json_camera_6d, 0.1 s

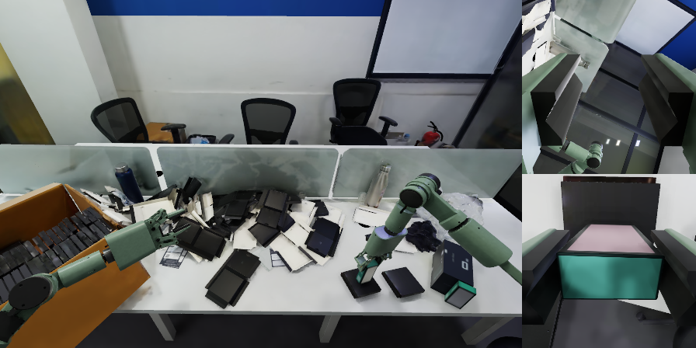R 368 312 774, -3 77 64, 96 -15 23, 46. L -241 140 695, 72 -33 61, -27 -94 -20, 35. Base. Camera 821, 0 -82 -58
{"right": {"position": [0.368, 0.312, 0.774], "rotation": [-0.272, -0.619, 0.737, 0.962, -0.150, 0.229], "gripper": 0.046}, "left": {"position": [-0.241, 0.140, 0.695], "rotation": [-0.641, 0.017, 0.767, -0.266, -0.942, -0.202], "gripper": 0.035}, "base": [0.000, 0.000, 0.000]}

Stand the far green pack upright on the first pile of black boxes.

{"right": {"position": [0.370, 0.318, 0.778], "rotation": [-0.270, -0.619, 0.738, 0.962, -0.151, 0.226], "gripper": 0.043}, "left": {"position": [-0.241, 0.140, 0.695], "rotation": [-0.642, 0.016, 0.767, -0.266, -0.942, -0.203], "gripper": 0.036}, "base": [0.000, 0.000, 0.000]}
